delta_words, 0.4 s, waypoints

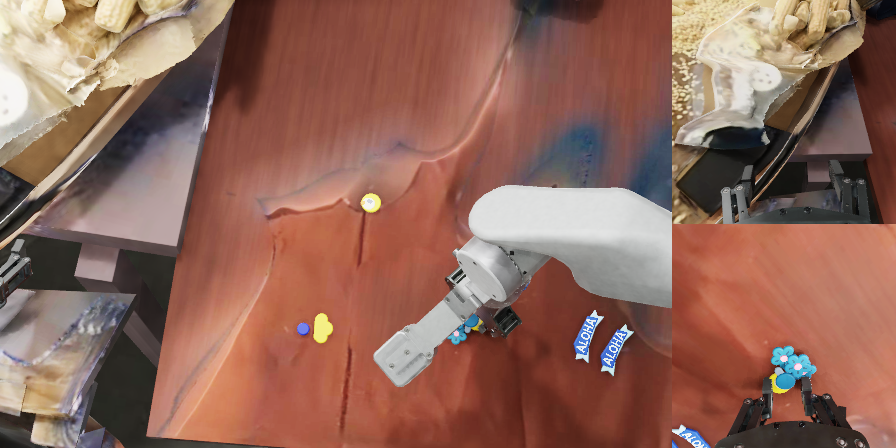R 155 1135 268, 0 100 0, -69 0 73, 26. L -339 950 284, 8 57 81, 99 1 -10, 70. Camera 1151, 0 95 31, 100 0 0

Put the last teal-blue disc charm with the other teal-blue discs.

R down 1 tipaway 0 close 16
